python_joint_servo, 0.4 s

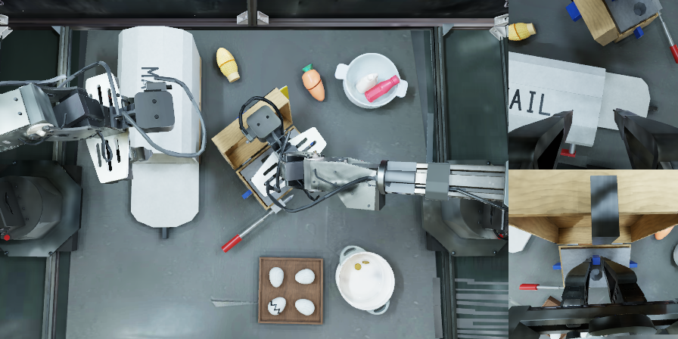R joints -8 11 20 -20 44 57, 103 -48 82, 27 23 -94, 63 -77 -1, 14. L joints 23 -19 22 -4 70 13, 113 177 239, 4 -29 -96, -98 -18 1, 41. Camera -8 0 851, 11 -1 -99, 0 -100 1
right.servo_j([-0.142, 0.198, 0.347, -0.352, 0.766, 0.992])
right.gripper.move(0.014)
left.servo_j([0.408, -0.334, 0.381, -0.078, 1.228, 0.222])
left.gripper.move(0.041)

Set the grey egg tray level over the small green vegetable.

right.servo_j([-0.145, 0.207, 0.331, -0.345, 0.765, 0.986])
right.gripper.move(0.000)
left.gripper.move(0.042)
